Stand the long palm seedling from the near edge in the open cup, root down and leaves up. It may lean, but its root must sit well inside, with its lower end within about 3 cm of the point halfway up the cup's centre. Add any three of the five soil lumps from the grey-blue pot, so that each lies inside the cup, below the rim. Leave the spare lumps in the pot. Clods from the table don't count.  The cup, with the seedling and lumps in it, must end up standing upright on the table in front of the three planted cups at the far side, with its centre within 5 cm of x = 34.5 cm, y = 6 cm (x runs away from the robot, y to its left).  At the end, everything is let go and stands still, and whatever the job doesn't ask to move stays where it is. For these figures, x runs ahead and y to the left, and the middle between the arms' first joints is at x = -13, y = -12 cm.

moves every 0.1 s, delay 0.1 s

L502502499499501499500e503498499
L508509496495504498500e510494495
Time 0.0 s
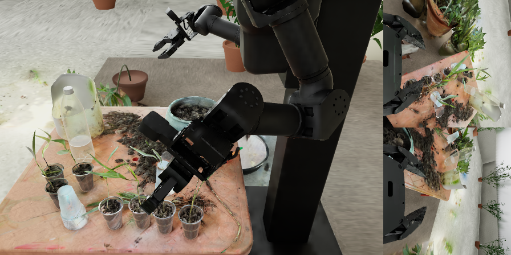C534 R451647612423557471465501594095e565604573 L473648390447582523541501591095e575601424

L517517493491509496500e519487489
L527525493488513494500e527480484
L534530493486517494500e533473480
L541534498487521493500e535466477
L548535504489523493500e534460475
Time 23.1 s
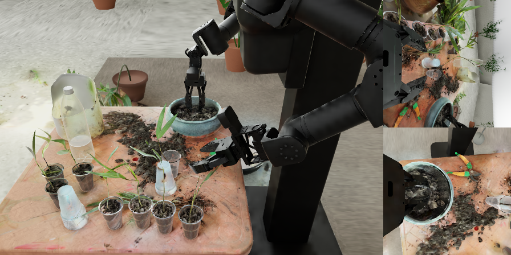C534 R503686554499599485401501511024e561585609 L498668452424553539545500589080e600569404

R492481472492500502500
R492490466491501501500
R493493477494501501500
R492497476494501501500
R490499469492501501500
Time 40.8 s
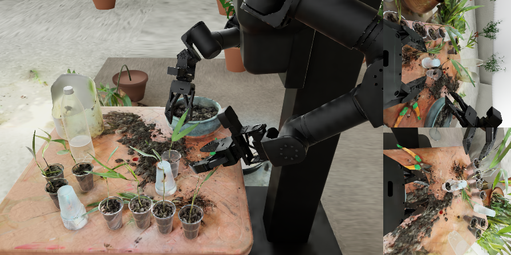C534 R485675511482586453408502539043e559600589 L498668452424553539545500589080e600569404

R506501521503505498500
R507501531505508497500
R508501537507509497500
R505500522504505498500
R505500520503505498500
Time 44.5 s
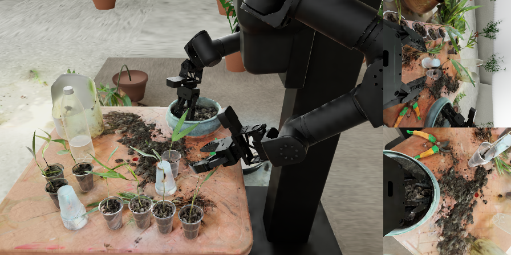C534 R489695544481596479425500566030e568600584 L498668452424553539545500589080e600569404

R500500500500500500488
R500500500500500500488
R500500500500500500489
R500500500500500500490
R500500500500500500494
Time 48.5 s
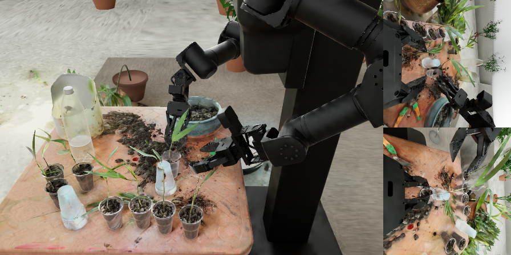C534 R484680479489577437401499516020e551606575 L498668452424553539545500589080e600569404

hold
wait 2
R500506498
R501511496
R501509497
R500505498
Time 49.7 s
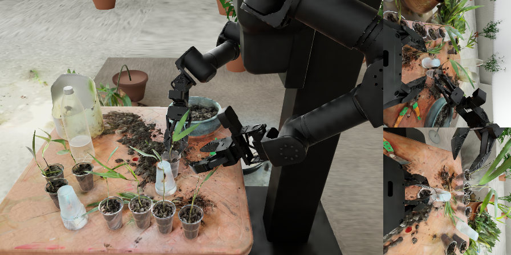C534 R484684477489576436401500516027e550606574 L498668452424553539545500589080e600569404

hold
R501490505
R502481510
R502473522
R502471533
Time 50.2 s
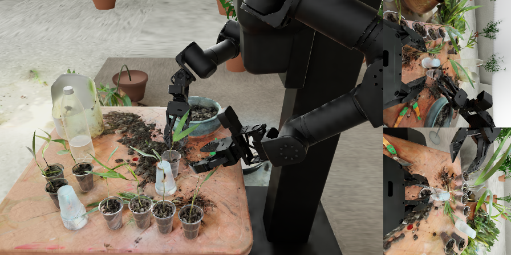C534 R485679480489576436401500516027e551605577 L498668452424553539545500589080e600569404

R501479538
R501488538
R501494534
R500485534
R501474535
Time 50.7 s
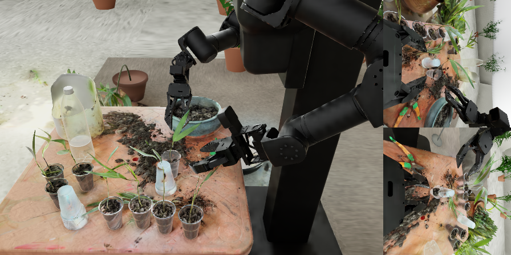C534 R485669497489576436401500516027e555600590 L498668452424553539545500589080e600569404

R500473526
R501477515
R501487505
R500496502
hold
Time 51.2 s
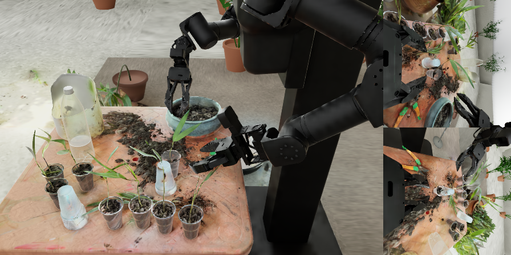C534 R484659505489576436401499516027e557595598 L498668452424553539545500589080e600569404

hold
hold
hold
hold
hold
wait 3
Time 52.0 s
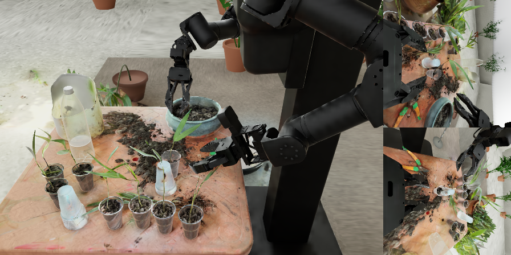C534 R485659505489576436401499516027e557595598 L498668452424553539545500589080e600569404

hold
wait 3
R500497512
R501495522
R500496525
R501497517
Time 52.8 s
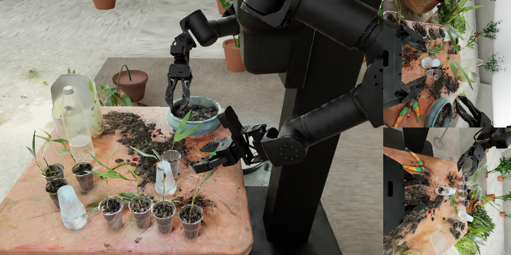C534 R485658509489576436401499516027e558593601 L498668452424553539545500589080e600569404

R501497513
R501497511
R500498511
R500499509
R500499507
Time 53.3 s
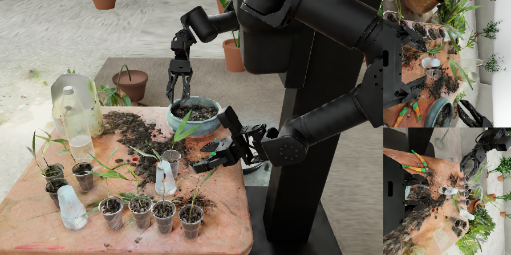C534 R485656517489576436401499516027e561589605 L498668452424553539545500589080e600569404

R501499506
R500498506
R500498507
R500499505
R500500502
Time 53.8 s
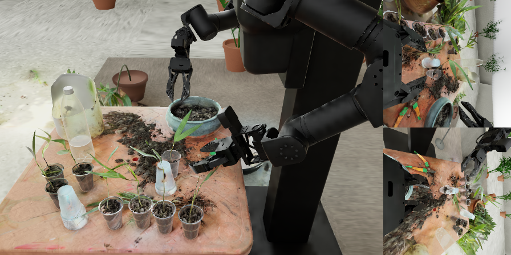C534 R485655520489576436401499516027e561587607 L498668452424553539545500589080e600569404

hold
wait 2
L498501501500498500500e500502502
L493505505502492501500e499510507
L488510512504485501500e496519514
L486514519506480499500e493527520
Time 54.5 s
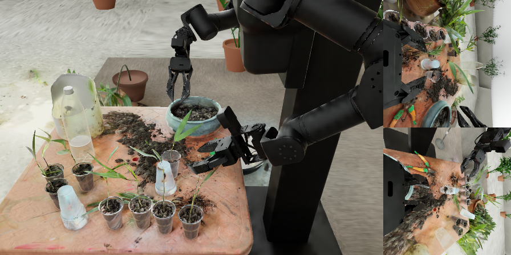C534 R485655520489576436401499516027e562587607 L496669452421552532537499593080e599572406

L486516527507478498500e490531524
L490517534506478497500e487533526
L494515539506481497500e484532526
L497511539506485497500e484527523
L498508533504489497500e486521518
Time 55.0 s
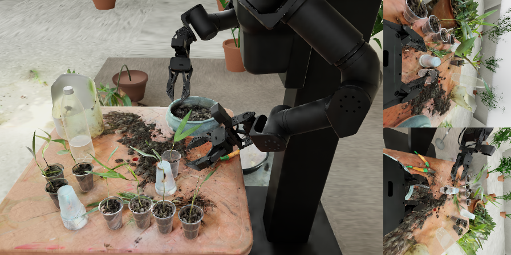C534 R485655520489576436401499516027e562587607 L491677465416554504498490599080e594586417

L499504523502494498500e490513512
L499501511e496505505
L500501503
hold
hold
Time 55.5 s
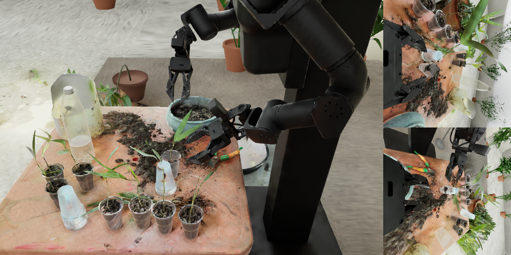C534 R485655520489576436401499516027e562587607 L491679472417555499490487599080e590591422

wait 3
L499502502501499499500e498502501
L496505505501495498500e490509503
L491508510500491497500e480517507
L487509517500490496500e471523511
L486509520500490495500e464525513
L488509520498490495500e460524513
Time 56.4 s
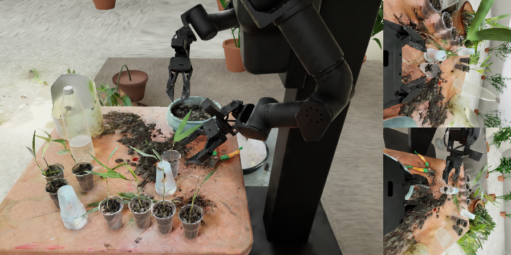C534 R485655520489576436401499516027e562587607 L489683475422561487475489596080e582598425

L489507519496491495500e458522514
L490504516495494495500e461517512
L491500511495496497500e468512508
L494499506497498499500e480507505
L496499504e492503502
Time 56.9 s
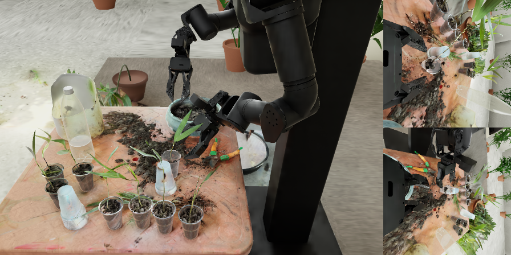C534 R485655520489576436401499516027e562587607 L486687481431567471461499592080e565606431

hold
hold
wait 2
L496504497
L492508496
L489509494
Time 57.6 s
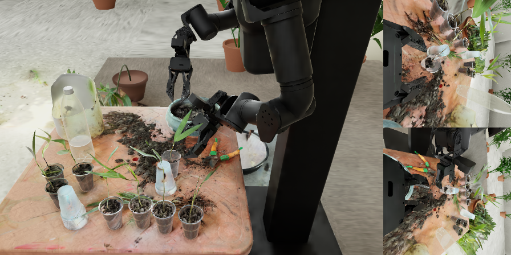C534 R485655520489576436401499516027e562587607 L485688481431567471461500592080e563607431

L489509494
L489509493
L489509494
L488509494
L491507495
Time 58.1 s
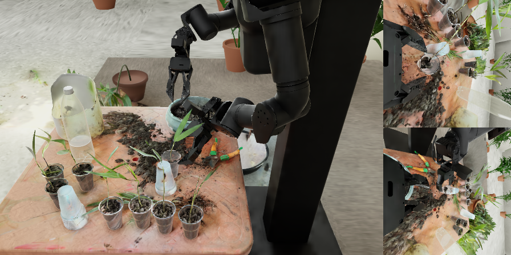C534 R485655520489576436401499516027e562587607 L480693479431567471461500592080e560608432

L492506495
L493506496
L495503497499500500494
L497500498499500500494
L498500499500500500488
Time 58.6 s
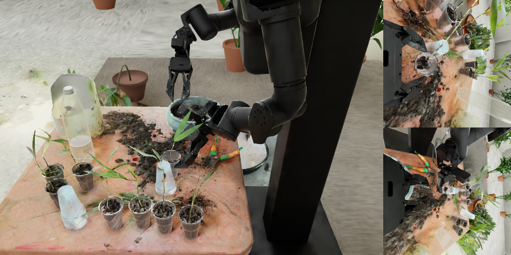C534 R485655520489576436401499516027e562587607 L477695478431567471461500592078e558608433

L499500499500500500488
L499500499500500500488
L499499499500500500488
L499499499500500500488
L499500499500500500488
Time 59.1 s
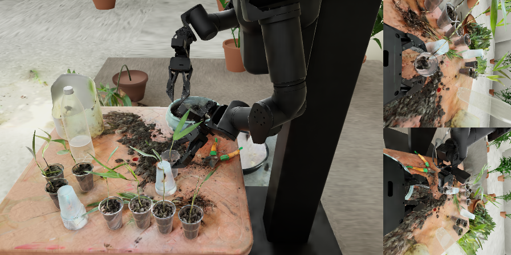C534 R485655520489576436401499516027e562587607 L477695478431567471461500592064e558608433

L500500498500500500494
L500500499500500500494
L500497500500500500494
L500493501500500500504
L498489501
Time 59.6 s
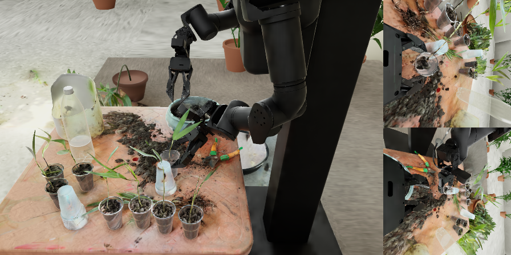C534 R485655520489576436401499516027e562587607 L477695477432567471461500592064e558608433

L497487503
L496486504
L498491503
L497491503
L497489504
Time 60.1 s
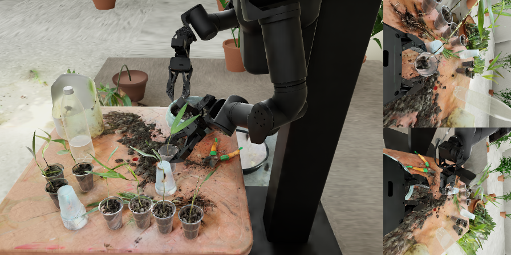C534 R485655520489576436401499516027e562587607 L475689478432567471461500592064e558608431

L494486505
L494486505
L494486505
L496490504
L497490503
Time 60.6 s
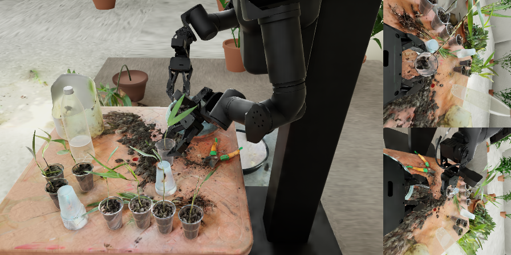C534 R485655520489576436401499516027e562587607 L473683480432567471461500592064e557608430

L497489503
L495486505e504500503
L494486505e506500504
L495486505
L497490503
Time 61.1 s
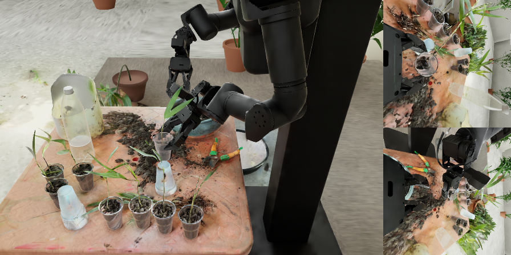C534 R485655520489576436401499516027e562587607 L471677481432567471462501592064e557608430

L498496502
hold
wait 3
L489504498500501501500e495501500
L463515488498504501500e481502498
L432525472497506501500e464503495
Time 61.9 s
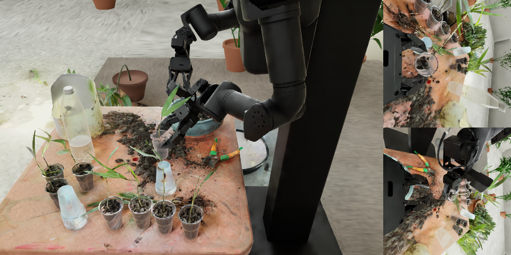C534 R485655520489576436401499516027e562587607 L467677481431567473463500593064e554608430

L410526457497506501500e453501493
L406521448498505501500e451498492
L420512451501502501500e457495492
L448504465e471495494
L478500483e487498497
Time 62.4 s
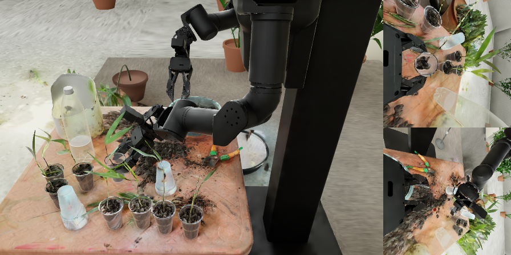C534 R485655520489576436401499516027e562587607 L428688463428567480472500596064e536608427

L495500496
hold
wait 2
L501507499
L500513500
L501514501
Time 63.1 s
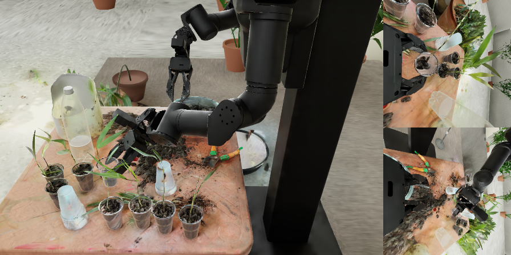C534 R485655520489576436401499516027e562587607 L425690460428566479472500596064e532607427

L500511503
L500510502
L500507502e494499500
L500504502e494498497
L499501500500501500522
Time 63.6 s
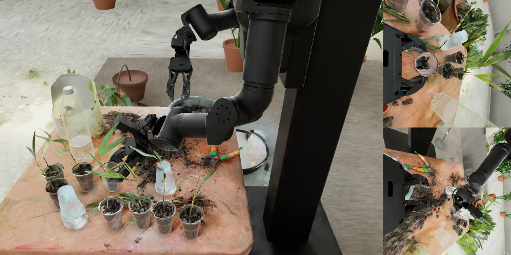C534 R485655520489576436401499516027e562587607 L425695461429567479472500596064e531608429

L500500500500501500522
L500500500500501500517
L500500502500500500508
hold
hold
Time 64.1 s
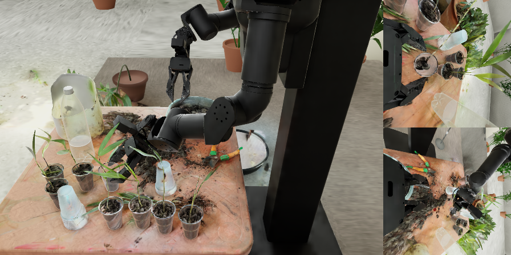C534 R485655520489576436401499516027e562587607 L425695460428567479472500596085e530607429

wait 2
L505496502
L509492503
L511491503
L508494501
L509494501
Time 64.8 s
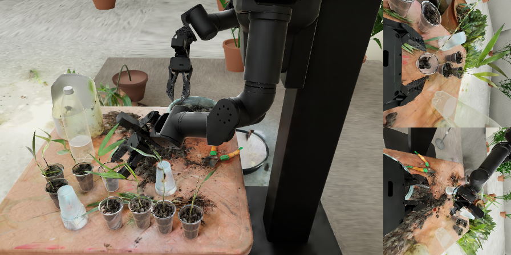C534 R485655520489576436401499516027e562587607 L428692462428566479472500596085e532607427

L511492502
L512492503
L508494502
L507493501
L508490501
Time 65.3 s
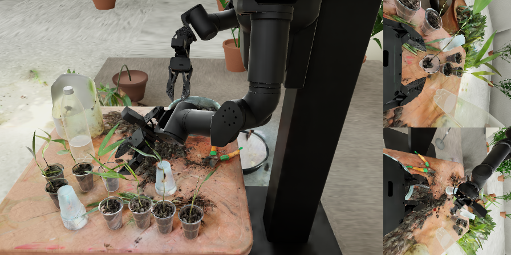C534 R485655520489576436401499516027e562587607 L432688463428566479472500596085e535607424

L509488502e502497489
L506491501e501497490
L501496500
hold
hold
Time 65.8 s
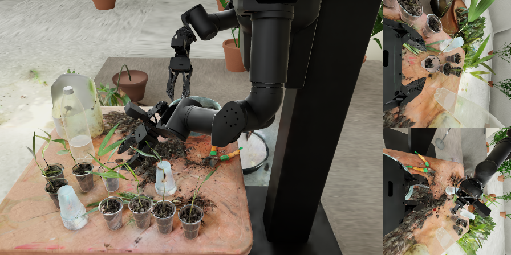C534 R485655520489576436401499516027e562587607 L434685464428566479472500596085e536606421

hold
hold
hold
hold
hold
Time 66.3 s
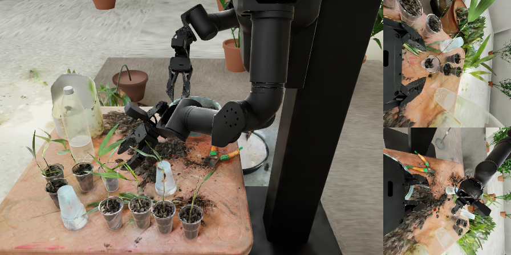C534 R485655520489576436401499516027e562587607 L434685464428567479472500596085e536606421

hold
hold
hold
hold
hold
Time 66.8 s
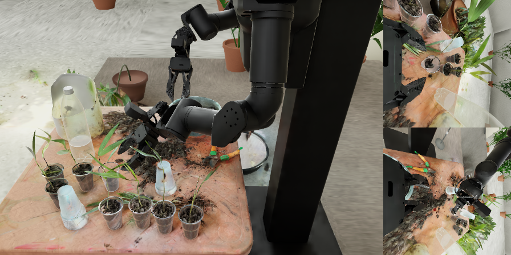C534 R485655520489576436401499516027e562587607 L434685463428567479472500596085e536606421

hold
hold
hold
hold
hold
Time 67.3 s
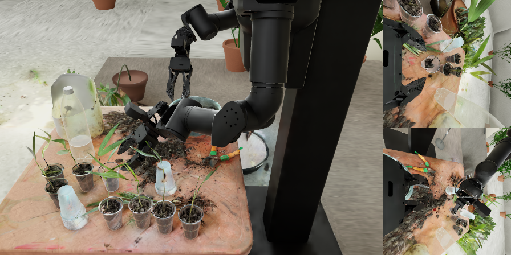C534 R485655520489576436401499516027e562587607 L434685463428567479472500596085e536606421

done
